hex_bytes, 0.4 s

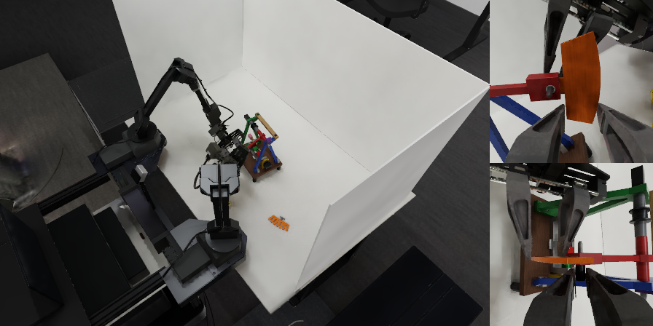R -7 1056 793, 35 52 78, 51 -80 31, 9. L -28 1099 818, 49 0 -87, -75 51 -42, 30. Camera 1231, 0 81 58, 100 0 0

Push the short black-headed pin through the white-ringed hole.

8067FD7FE8018037FDFFF7FE7FC7F68017F4800522
